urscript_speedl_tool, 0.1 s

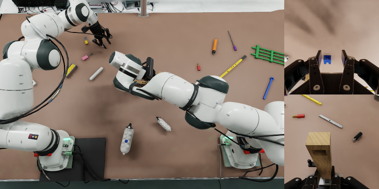R 95 990 461, 72 69 -4, -6 1 -100, 25. L -249 1005 740, 40 86 -32, 63 0 78, 46. Camera 1055, 0 94 34, 100 0 0

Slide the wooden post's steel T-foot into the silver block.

speedl(in_tool([0.000, 0.000, 0.000, 0.00, 0.00, 0.00]), a=5) # right
rq_move(255) # right
speedl(in_tool([0.000, 0.000, 0.000, 0.00, 0.00, 0.00]), a=5) # left
rq_move(122) # left
